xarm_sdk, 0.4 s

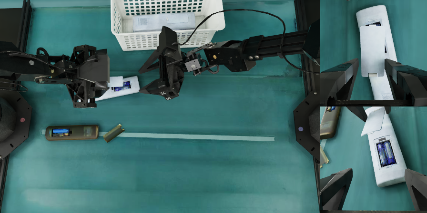R 116 57 61, -17 88 -44, 96 6 -26, 56. L 105 154 77, 18 -50 -85, -98 -3 -19, 27. Camera -164 3 809, 26 0 -96, 1 -100 0
right.set_servo_cartesian([115.8, 56.7, 61.2, -149.7, -59.5, 66.9])
right.set_gripper_position(840)
left.set_servo_cartesian([105.2, 154.1, 76.9, -167.1, -29.6, -94.7])
left.set_gripper_position(399)

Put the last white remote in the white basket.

right.set_servo_cartesian([121.0, 67.9, 51.0, -166.8, -59.8, 87.3])
right.set_gripper_position(850)
left.set_servo_cartesian([108.3, 149.9, 64.4, -174.9, -23.7, -84.1])
left.set_gripper_position(315)
